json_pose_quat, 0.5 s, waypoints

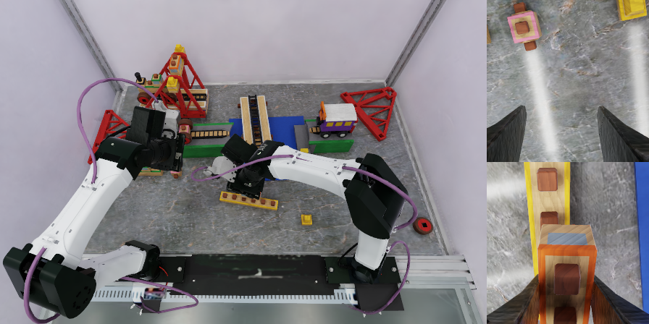R 222 11 71, 10 31 -95, 98 -21 3, 31. L 269 233 182, 57 -10 -82, -18 -98 -1, 47. Camera -110 4 850, 49 3 -87, 1 -100 -3
{"right": {"position": [0.222, 0.011, 0.071], "rotation": [0.088, -0.767, -0.620, -0.137], "gripper": 0.031}, "left": {"position": [0.269, 0.233, 0.182], "rotation": [0.024, 0.949, -0.087, 0.301], "gripper": 0.047}}

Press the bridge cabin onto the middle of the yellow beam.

{"right": {"position": [0.214, 0.020, 0.063], "rotation": [0.111, -0.755, -0.633, -0.131], "gripper": 0.018}, "left": {"rotation": [0.025, 0.949, -0.087, 0.301], "gripper": 0.048}}
